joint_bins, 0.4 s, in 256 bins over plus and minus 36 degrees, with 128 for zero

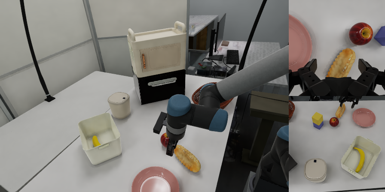R joints -166 -88 126 -135 -103 5, 419 182 134, 17 -20 -96, 12 -97 22, 85. Camera 170 690 758, 51 -68 -53, -83 -55 -10

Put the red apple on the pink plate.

70 161 103 141 169 186 255
